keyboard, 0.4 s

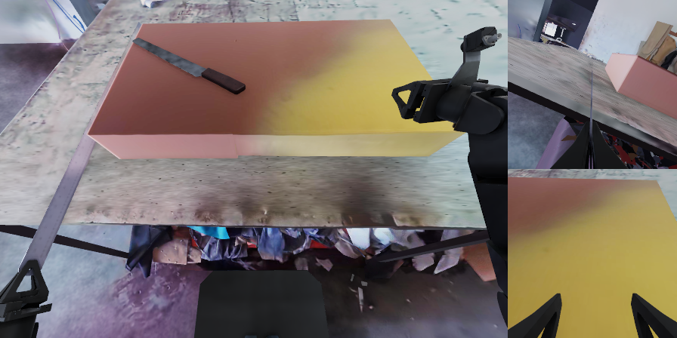R 326 289 353, -13 46 88, 99 1 14, 63. L -482 480 41, -11 -14 98, 90 -43 4, 2. Base. Camera 503, -1 86 50, 100 1 0

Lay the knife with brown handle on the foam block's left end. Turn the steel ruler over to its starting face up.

L> a10 f3 s11 i1 l17 x2
